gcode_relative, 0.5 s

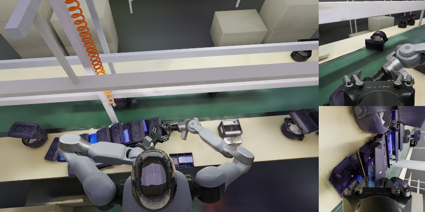R 483 -27 88, 25 85 -46, 9 45 89, 33. L 394 -80 268, 69 -60 -40, -65 -76 0, 75. Camera -105 -18 1390, 51 -2 -86, -7 -100 -2

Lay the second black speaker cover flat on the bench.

T1 G91 G1 X4.5 Y-44.4 Z28.6 A4.9 B20.7 C-10.6 S14.7
T2 G91 G1 X0.0 Y0.0 Z0.0 A0.0 B0.0 C0.0 S76.3
